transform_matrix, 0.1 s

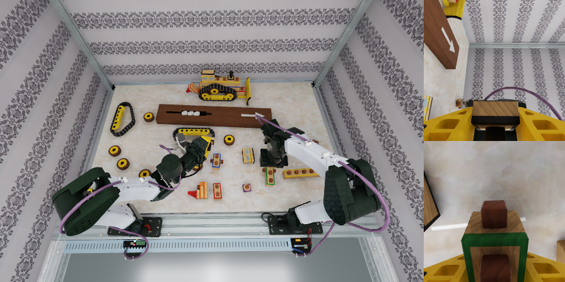R 231 -232 48, 5 0 -100, -9 -100 0, 31. L 268 21 185, 75 -67 -1, 0 -1 100, 31. Camera -102 2 848, 49 1 -87, -1 -100 -1
right matrix: 0.995 -0.089 0.050 0.231 -0.089 -0.996 -0.004 -0.232 0.050 0.000 -0.999 0.048; gripper: 0.031
left matrix: 0.667 0.003 0.745 0.268 0.745 -0.008 -0.667 0.021 0.004 1.000 -0.008 0.185; gripper: 0.031

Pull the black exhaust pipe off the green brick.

right matrix: 0.998 -0.064 0.008 0.225 -0.064 -0.998 0.005 -0.232 0.008 -0.006 -1.000 0.029; gripper: 0.000
left gripper: 0.000
